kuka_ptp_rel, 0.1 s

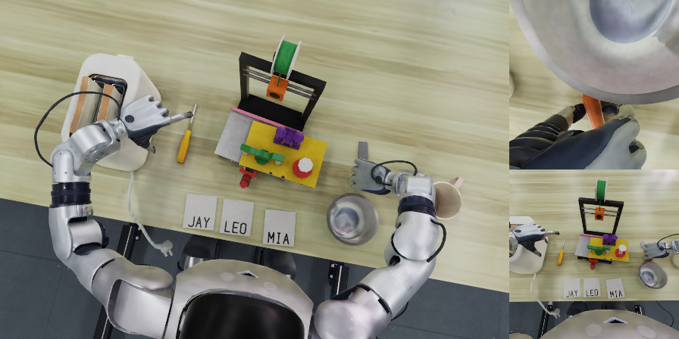R joints -60 -51 87 58 -101 -38 -65, 300 -249 13, 12 -25 -96, 3 97 -25, 18, tips -5 79 132, -3 111 131, -11 81 86, -26 81 86, -39 85 77. L joints -17 58 5 19 28 -55 -36, 296 222 144, -1 -24 -97, 79 -60 14, 91, tips -8 43 135, -11 156 125, 12 82 88, 27 82 88, 40 86 80. Camera 132 14 819, 17 1 -98, 19 -98 2

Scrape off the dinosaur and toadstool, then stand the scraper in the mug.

R: PTP_REL {A1 -0.36, A2 -0.49, A3 -0.10, A4 -0.76, A5 0.14, A6 -0.44, A7 0.17}
R: GRIP(0.0)
